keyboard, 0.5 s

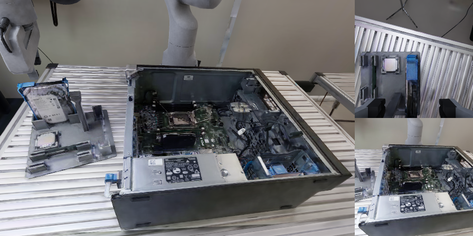R -327 275 426, 0 100 0, -38 0 92, 57. Camera 477, 8 69 72, 99 -11 0

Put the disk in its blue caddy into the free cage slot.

> f24 e1 x9
